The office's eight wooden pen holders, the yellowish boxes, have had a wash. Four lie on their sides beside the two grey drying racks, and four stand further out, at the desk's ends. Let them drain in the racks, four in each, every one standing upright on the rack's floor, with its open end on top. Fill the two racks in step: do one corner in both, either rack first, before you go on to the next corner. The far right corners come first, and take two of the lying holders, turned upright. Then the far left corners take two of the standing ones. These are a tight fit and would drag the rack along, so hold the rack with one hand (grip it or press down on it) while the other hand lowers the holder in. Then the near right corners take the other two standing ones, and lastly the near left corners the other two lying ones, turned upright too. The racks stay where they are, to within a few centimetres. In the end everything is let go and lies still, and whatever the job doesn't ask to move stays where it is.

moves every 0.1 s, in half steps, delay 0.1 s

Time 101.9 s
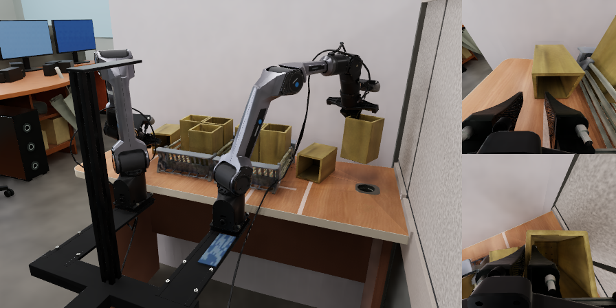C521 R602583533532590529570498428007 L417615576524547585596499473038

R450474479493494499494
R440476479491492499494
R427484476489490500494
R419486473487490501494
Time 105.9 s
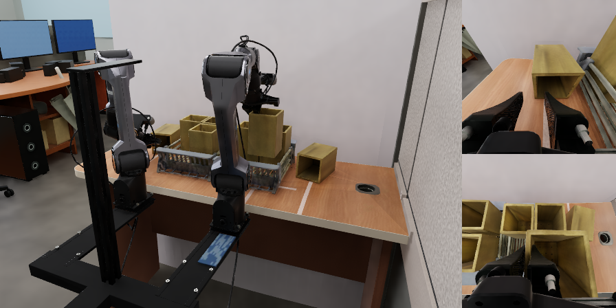C521 R521578529519589542592499462007 L417615576524547585596499473038

hold
hold
hold
hold
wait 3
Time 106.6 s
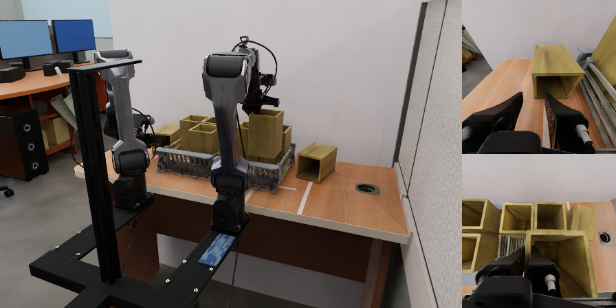C521 R521579529519589541592498462007 L417615576524547585596499473038

R503522501
R503544501
R503562503
R505564502
R505544502
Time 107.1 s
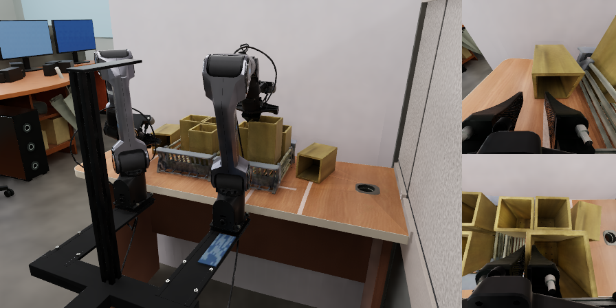C521 R520587529518589541593498463007 L417615576524547585596499473038

R509534501
R513530499
R513524499
R514524497
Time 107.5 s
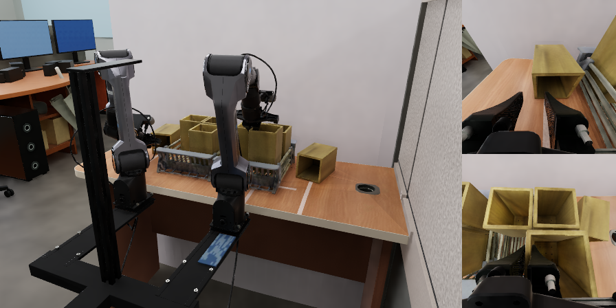C521 R521592529518589541593498462007 L417615576524547585596499473038

R514520497
R512520497
R509516496
R507516497
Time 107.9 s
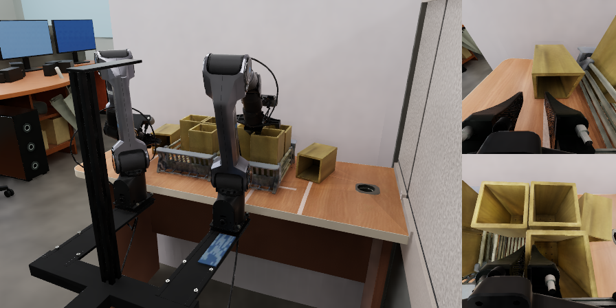C521 R523596529519589542592498462007 L417615576524547585596499473038

R505518496
R505520496
R505516496
R505510496
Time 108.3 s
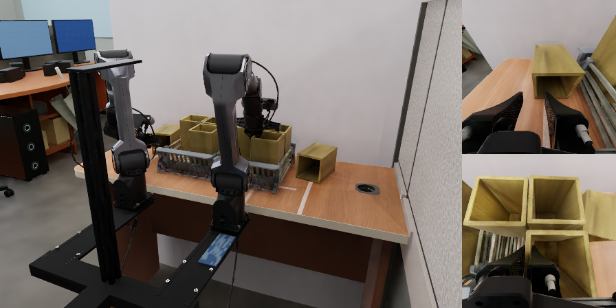C521 R523598529518589542593499462007 L417615576524547585596499473038

R505506496
R504506494
R504506494
R504506494
R504506494
R502506495
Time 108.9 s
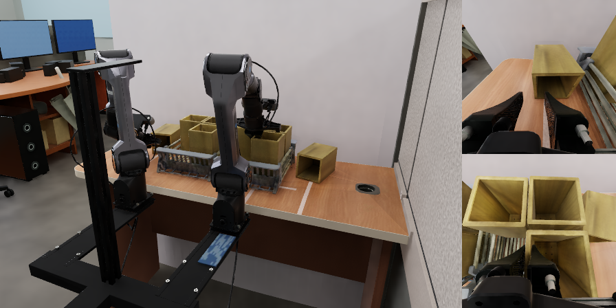C521 R523598529519589543593499462007 L417615576524547585596499473038

R502506495
R500506496
R500506496
R500506496
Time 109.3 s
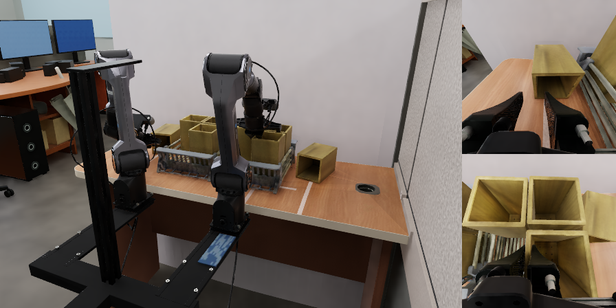C521 R523598529519589543593499462007 L417615576524547585596499473038

R500504496
R500504496
R500504496
R500504496
R498504496
R498504496
R499504498
R499504498
R499504498
R499504498
R499504498
R499504498498500501516 L507506517
R499504498498500501516 L511510532
R499478498498500501511 L514518544502500499500
R499440507 L513526547
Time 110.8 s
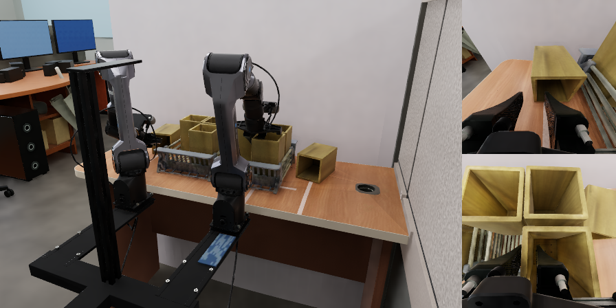C521 R524600528518590540592498462022 L418615579525547585596498473038

R497412510 L513528547
R497392514508498499500 L513526549
R515390511512502493500 L512522545
R532396504516506487500 L512520539
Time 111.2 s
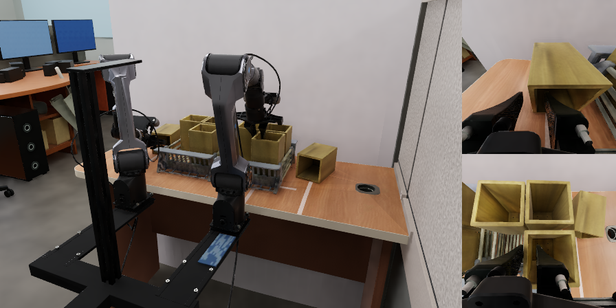C521 R524591527519591537592497461022 L420620586524547585596498473038

R556424499520512481500 L508512525500500500486
R576448495522516474500 L505506513500500500486
R576462497522516474500 L504504505500502500493
R578474496522516474516 L503506501
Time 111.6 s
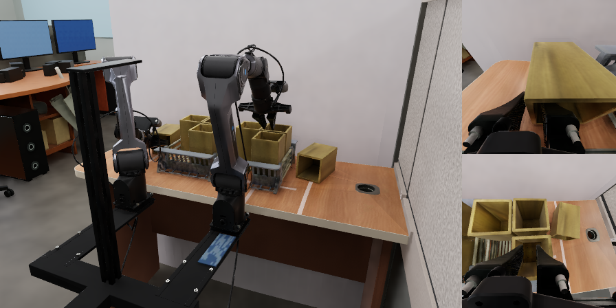C521 R534584525530587540588490454022 L421621590524546585596498473025

R582480494522516474516 L503506501
R582482494522516474508 L503504501
R581482492523516473500
R583484492523516473500
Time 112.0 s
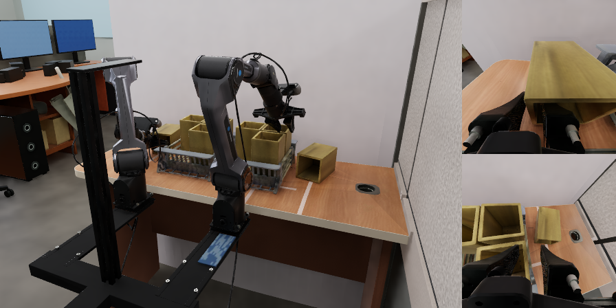C521 R547585522545580541581483444038 L421622590525547585596498473025

R584484489523516473500
R558478498519508479500
R557484496518506482500 L502500499501500502475
R564494493518508482500 L502500499501500502475
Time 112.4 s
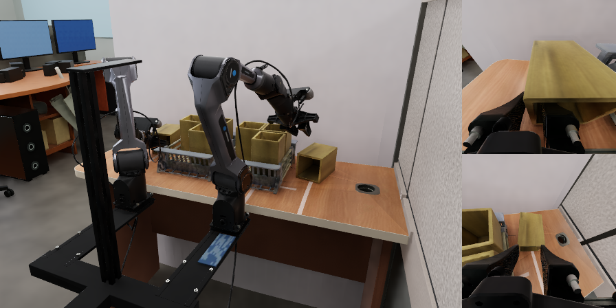C521 R559586517557571541573478436038 L421622590525547585596498473018

R576500486519510479500 L502500499500500500489
R554492495515506485500 L500500500500498500494
R546500492516500487500 L500500500500498500494
R545512484519498488500 L500500500500498500494
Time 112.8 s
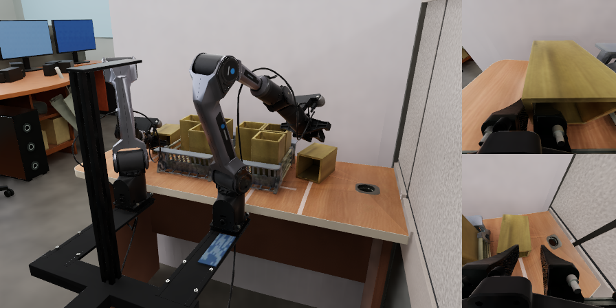C521 R570590513565564541567477430038 L421622590525547585596499472007

R543516482518498491500
R527528482517492495500
R515536483516486498500
R504534488518486501500
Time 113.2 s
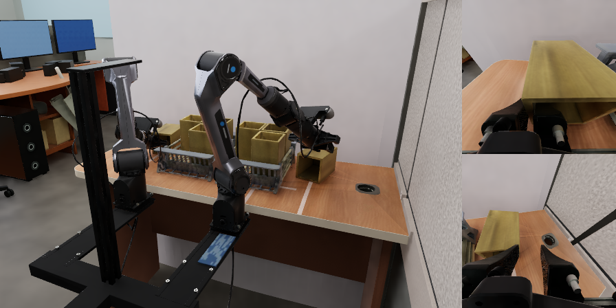C521 R576597507566560544566480428038 L421622590524547585596499473007

R490542502518480506500 L499478498
R483548511519478509500 L499456498
R483540516516480508500 L500452500
R485534532515480509500 L502432504505500496494
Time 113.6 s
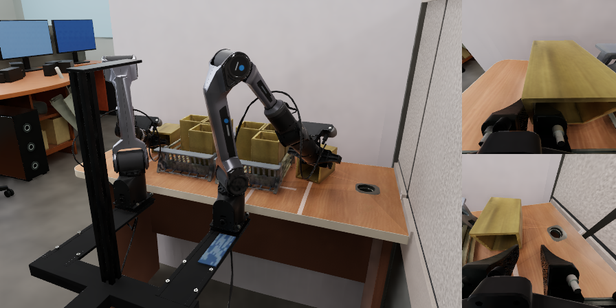C521 R573608504558562553573491432038 L421620589523549584596500473007

R490526543514480507500 L503422507507500495494
R493518542513484505500 L502424510507500495494
R500500532511488500500 L502428516507494491494
R505486524508492494500 L501436519506492489494
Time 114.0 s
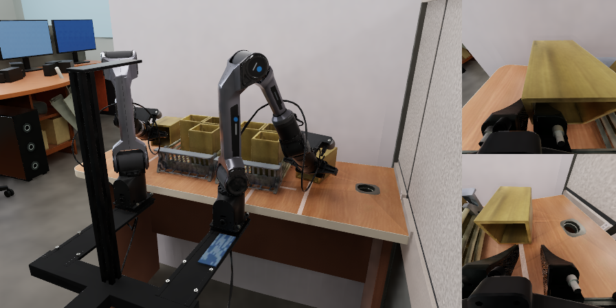C521 R570616508548564561578500438038 L421612589523549584596499473007

R509480518506496493500 L503440518506490489494
R511480515505496491500 L501444519507490491494
R511480515505496491500 L503450518507492491494
R511480515506496493500 L501458517508494492494
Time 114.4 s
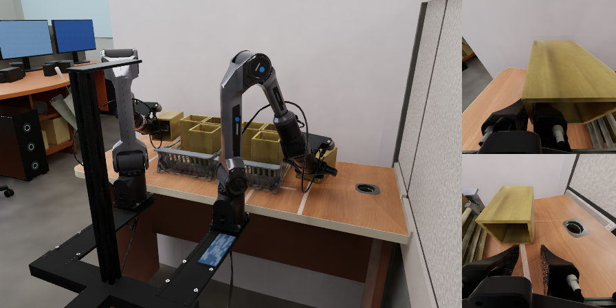C521 R569617509547563562579501439038 L421607590521549584597496478007

R510482513504498494500 L500458515508494492494
R508486510 L500456515508494492494
R507490506 L501452517510494492494
R503492503 L501450517510494492494
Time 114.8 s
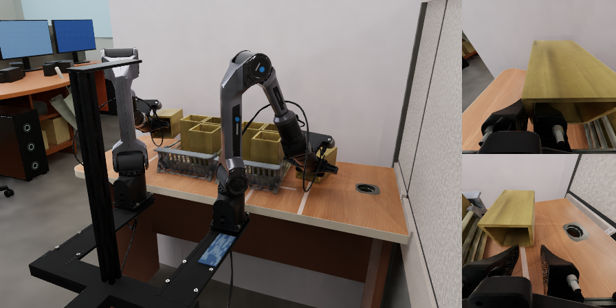C521 R570615510547561563580500440038 L421605590520549585598493481007

R503494503 L502458514508496494494
R503496501 L502464514509498496494
L501468513509500496494
L501468513509500496494
